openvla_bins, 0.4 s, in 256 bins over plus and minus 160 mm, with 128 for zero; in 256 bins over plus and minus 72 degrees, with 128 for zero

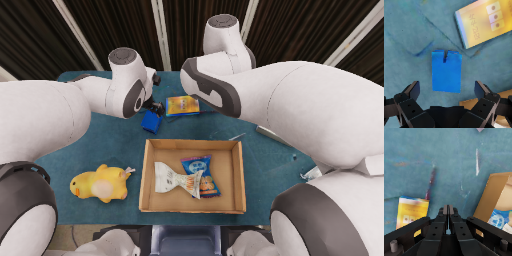R 82 -104 780, 3 45 89, 32 84 -44, 1. L -175 -64 830, 0 36 93, 95 28 -11, 85. Camera 874, 0 -36 -93

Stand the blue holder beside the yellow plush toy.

128 128 128 128 128 128 1 128 140 159 128 129 130 254
